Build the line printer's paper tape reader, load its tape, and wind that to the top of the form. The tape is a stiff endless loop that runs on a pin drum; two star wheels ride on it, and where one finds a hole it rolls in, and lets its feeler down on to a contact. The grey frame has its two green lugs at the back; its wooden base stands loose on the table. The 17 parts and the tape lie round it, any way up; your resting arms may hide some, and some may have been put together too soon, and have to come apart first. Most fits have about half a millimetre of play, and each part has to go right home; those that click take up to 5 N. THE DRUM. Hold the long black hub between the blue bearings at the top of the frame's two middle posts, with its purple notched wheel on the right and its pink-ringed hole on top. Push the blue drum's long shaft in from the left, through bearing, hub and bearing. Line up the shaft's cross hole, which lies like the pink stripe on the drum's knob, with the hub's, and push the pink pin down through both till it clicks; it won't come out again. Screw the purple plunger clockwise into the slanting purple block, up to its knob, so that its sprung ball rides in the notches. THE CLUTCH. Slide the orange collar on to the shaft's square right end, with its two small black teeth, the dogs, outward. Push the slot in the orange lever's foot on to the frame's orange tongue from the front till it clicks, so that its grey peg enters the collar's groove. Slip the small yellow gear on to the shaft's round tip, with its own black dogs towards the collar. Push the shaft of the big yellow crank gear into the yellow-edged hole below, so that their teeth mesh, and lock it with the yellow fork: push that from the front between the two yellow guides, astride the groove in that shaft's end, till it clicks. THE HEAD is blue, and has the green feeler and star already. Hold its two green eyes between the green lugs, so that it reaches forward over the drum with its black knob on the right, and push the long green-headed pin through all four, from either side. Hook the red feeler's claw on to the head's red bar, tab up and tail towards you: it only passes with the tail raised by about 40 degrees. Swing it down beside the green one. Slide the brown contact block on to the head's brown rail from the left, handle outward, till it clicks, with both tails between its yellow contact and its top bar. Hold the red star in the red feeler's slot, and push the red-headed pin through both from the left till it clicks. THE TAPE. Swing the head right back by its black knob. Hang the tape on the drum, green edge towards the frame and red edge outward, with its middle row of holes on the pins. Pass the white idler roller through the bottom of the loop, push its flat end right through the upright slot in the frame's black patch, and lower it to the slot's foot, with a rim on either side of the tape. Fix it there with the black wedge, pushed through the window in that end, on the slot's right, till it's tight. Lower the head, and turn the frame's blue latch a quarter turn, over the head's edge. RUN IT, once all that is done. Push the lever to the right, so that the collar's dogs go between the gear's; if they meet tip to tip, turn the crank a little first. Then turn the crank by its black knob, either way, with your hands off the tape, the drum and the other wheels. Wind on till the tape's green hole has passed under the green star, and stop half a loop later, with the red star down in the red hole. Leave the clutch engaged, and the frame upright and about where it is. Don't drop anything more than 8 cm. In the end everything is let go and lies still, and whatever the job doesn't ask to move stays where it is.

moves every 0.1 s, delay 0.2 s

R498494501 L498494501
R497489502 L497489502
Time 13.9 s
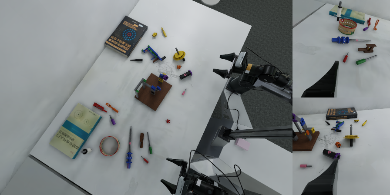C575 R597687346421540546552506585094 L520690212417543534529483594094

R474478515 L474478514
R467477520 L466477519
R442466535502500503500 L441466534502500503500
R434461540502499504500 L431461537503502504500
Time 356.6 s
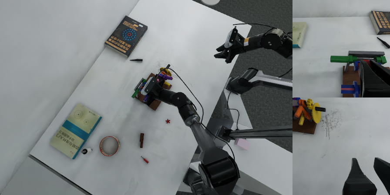C575 R590672352448582523542501591033 L496678308431555546555499584010

L501502499503500506492
L500502499501500503492
L501502500
L500502500
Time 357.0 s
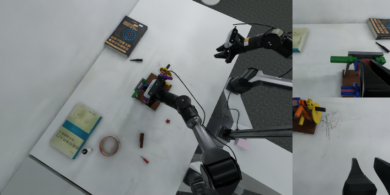C575 R590672352448582523542501591033 L497678308428550548555498584010

hold
L500502500
L500502500
L500502500
L502500498499501501516
L503499496499500501516
L505497494499500501512
L508493493
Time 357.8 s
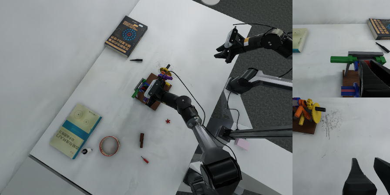C575 R590672352448582523542501591033 L497679307428551548555499584024

L511488491
L513485490
L512485490
L508488492
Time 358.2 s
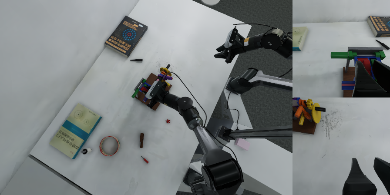C575 R590672352448582523542501591033 L500678306429551549556499583024

L506490492
L506490492
L507489491
L507489491
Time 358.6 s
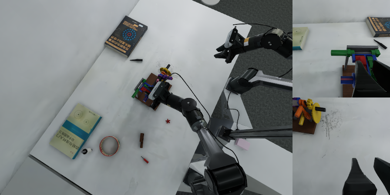C575 R590672352448582523542501591033 L502676304429551549556499583024

L507489491
L505490492
L504492494
L502493495
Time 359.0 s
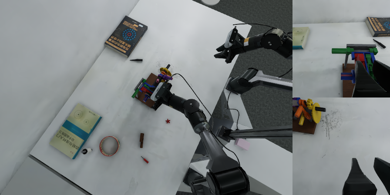C575 R590672352448582523542501591033 L504674303429550549556499583024

L501494496
L501494496
L501494496
L501495496
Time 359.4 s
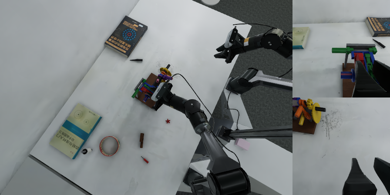C575 R590672352448582523542501591033 L504674303428550548556499583024

L500497498
hold
hold
hold
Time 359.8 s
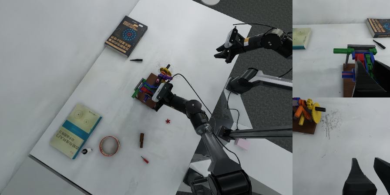C575 R590672352448582523542501591033 L504673302428550548555499584024

L507497495499500500500
L514495491498500501500
L512505479489501503500
L507516470481502505500
L499529460472504507500
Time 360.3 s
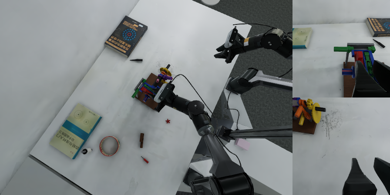C575 R590672352448582523542501591033 L508673298427551545556505583024

L495537454466505507500
L492540448462507507500
L491541444460507506500
L490540440458508505500
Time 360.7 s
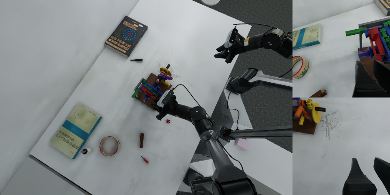C575 R590672352448582523542501591033 L508683285426558533559535573024

L491538438458508503500
L493536436458509501500
L495534435458509500500
L496530438460509498500
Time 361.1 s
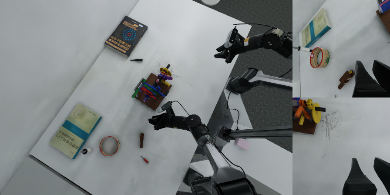C575 R590672352448582523542501591033 L505696262425566508564568537024

L496527440463508497500
L493525449469507496500
L491524456475505496500
L489521471484503497500
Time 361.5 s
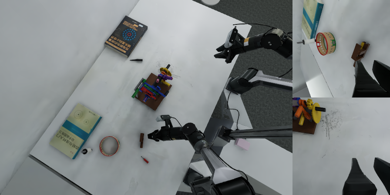C575 R590672352448582523542501591033 L504703246427567491567574505024

L487519484491502499500
L490513495497502499500
L495509499
L498507500
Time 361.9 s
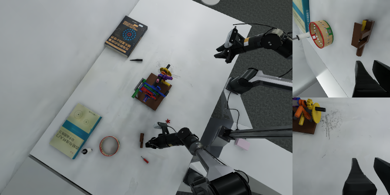C575 R590672352448582523542501591033 L501708238427567483568573493024

L499506500
L499505500
L499505500
L500505500
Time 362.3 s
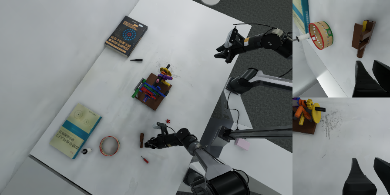C575 R590672352448582523542501591033 L500709238428567484569572493024

L500503500
hold
hold
hold
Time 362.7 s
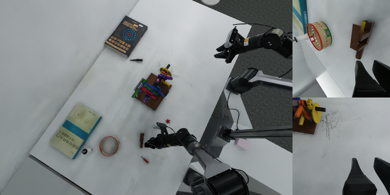C575 R590672352448582523542501591033 L500710238428568484569572493024

L495504499
L490508498499500499500
L487510497
L487510497
L489507499
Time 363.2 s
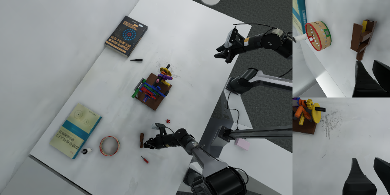C575 R590672352448582523542501591033 L498713237429568483570571493024

L491506501
L492505501
L492505501
L492504501
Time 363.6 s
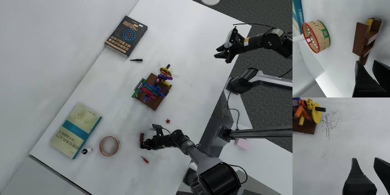C575 R590672352448582523542501591033 L495715236429568483570571492024

L493504501
L493504501
L495502502
L496500503
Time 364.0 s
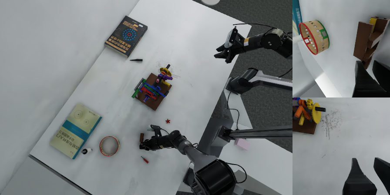C575 R590672352448582523542501591033 L493717235429568483570571492024

L498500503500500500482
L499500502500500500482
L499499503500501500492
L499499502500500500494
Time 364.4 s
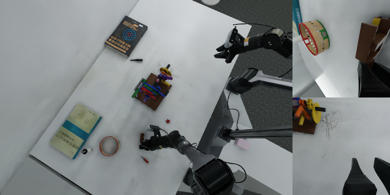C575 R590672352448582523542501591033 L493717235429568483570571492013

L499499502500500500494
L499499502500500500494
hold
hold
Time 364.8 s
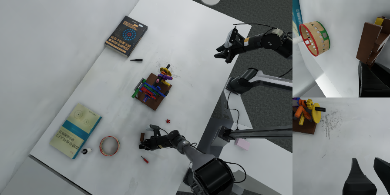C575 R590672352448582523542501591033 L492717236429568483570571491013

hold
hold
L500493499
L500485500
L500474503500501500490
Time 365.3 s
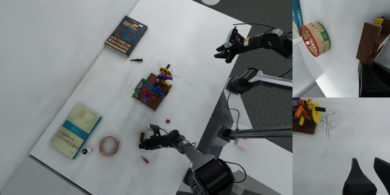C575 R590672352448582523542501591033 L492717236429568483570571491013

L499465507500503500490
L499461521500509500490
L500461534500514500490
L503460548500520500490
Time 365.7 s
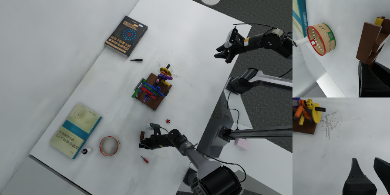C575 R590672352448582523542501591033 L492709239430570486571570490013

L506459557500525501490
L509459559500526501490
L513460559501526502490
L516467553501521502490
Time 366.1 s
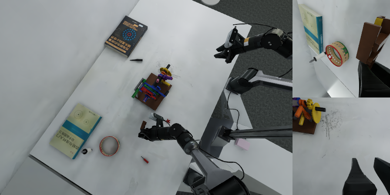C575 R590672352448582523542501591033 L493695258428569505565570471013

L518474547501516502490
L518483536501509501490
L517492527501504500490
L514498518
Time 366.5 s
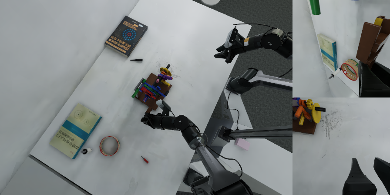C575 R590672352448582523542501591033 L498687273429568519558572461013

L512499514
L508499508
L504499503
L502499500
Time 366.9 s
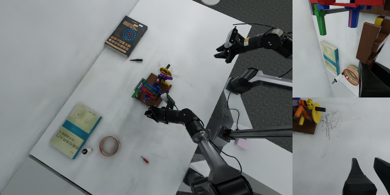C575 R590672352448582523542501591033 L501687277429568519558571460013

hold
hold
hold
hold
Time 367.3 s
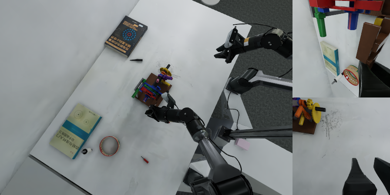C575 R590672352448582523542501591033 L501687277429568519558571461013

hold
hold
hold
L500500499
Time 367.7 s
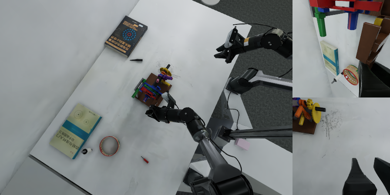C575 R590672352448582523542501591033 L502687277429568518558571461013

L499501498499498500490
L499501498
L499501497499497501490
L499501498
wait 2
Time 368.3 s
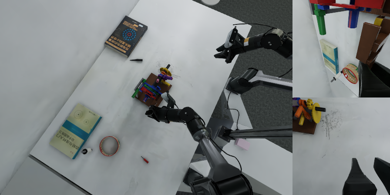C575 R590672352448582523542501591033 L502687276428568516559571462013

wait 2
L500499501
L501499502498500501490
L501499503
L502500503
